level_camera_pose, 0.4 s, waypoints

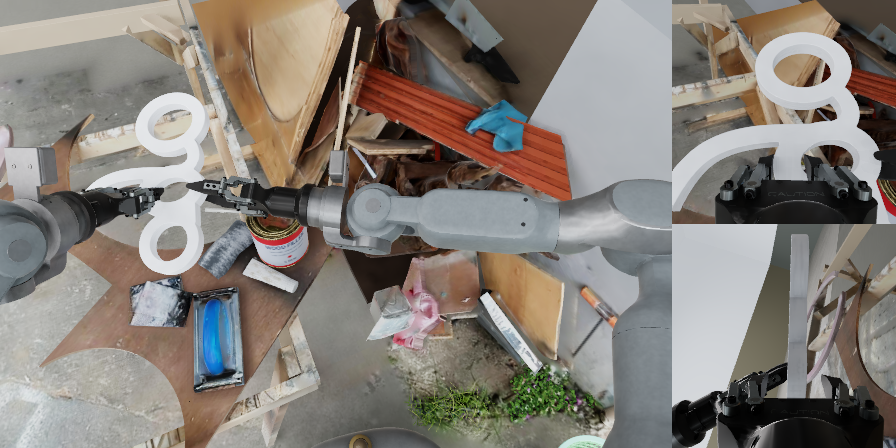R -223 582 383, -98 8 19, 13 96 25, 60. L -311 592 392, 14 71 69, 99 -11 -9, 35. Camera 798, 0 87 49, 100 0 0
R444646346402508519513596525060 L422648348514571569599489491035

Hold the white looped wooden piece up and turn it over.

R439646347402508519513596524060 L422648348514571569599488491000
